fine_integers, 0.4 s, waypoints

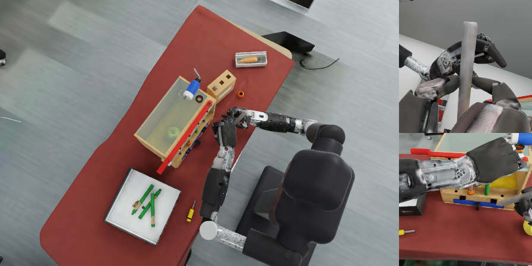R 330 -165 219, 7 75 66, 93 -29 23, 15, tips 19 19 141, 20 60 144, 4 36 87, -12 31 84, -31 30 83. L 388 -136 254, 52 -60 -61, -20 -78 59, 36, tips 14 15 141, 13 74 147, 15 37 84, 30 31 80, 47 27 75. Camera 324 192 1409, 10 -21 -97, -91 -42 0
33037,-16467,21851,-6217,-7800,-18422,1520,1898,1859,14055,1997,6023,14419,424,3598,8744,-1215,3086,8427,-3072,3024,8252,38839,-13591,25362,23438,-155,7567,3634,1365,1479,14059,1285,7442,14660,1455,3701,8401,2966,3074,7992,4661,2686,7492

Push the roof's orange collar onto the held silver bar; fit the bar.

33042,-16469,21843,-6210,-7799,-18421,0,1899,1847,14058,1997,6024,14420,425,3598,8744,-1215,3086,8427,-3072,3024,8252,45886,-17536,29383,25690,-4114,11724,4412,1365,1487,14059,1285,7430,14658,1455,3701,8401,2966,3074,7992,4661,2686,7492
